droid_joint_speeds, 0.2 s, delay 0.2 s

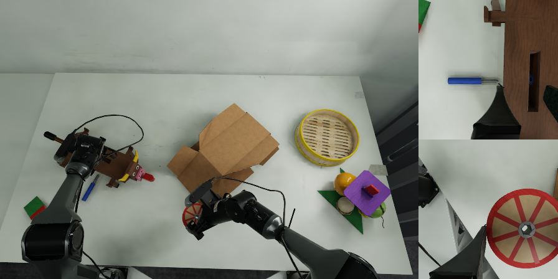R joints 49 92 -60 30 44 -16, 181 23 121, -2 49 -87, 72 -59 -36, 89. L joints 4 100 -73 25 59 -79, 363 402 109, 13 38 -91, 94 -34 0, 51. Camera 62 -21 943, 42 2 -91, 2 -100 -2

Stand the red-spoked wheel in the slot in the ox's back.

[-0.11, -0.03, -0.02, 0.07, 0.03, 0.19, 0.51, -0.20, -0.23, 0.14, -0.04, -0.04, 0.00, 0.50]
